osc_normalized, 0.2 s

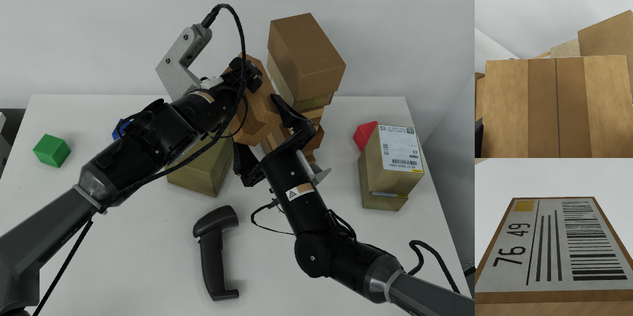R 369 -59 301, 92 38 10, -17 61 -78, 93. L 426 -29 312, 77 -42 -48, 15 -60 78, 78. Camera -19 -9 779, 55 -3 -83, -1 -100 3

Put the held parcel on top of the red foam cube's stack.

[0.001, 0.000, 0.005, 0.000, 0.000, 0.000, -0.13, 0.000, 0.000, 0.000, 0.000, 0.000, 0.000, 0.20]
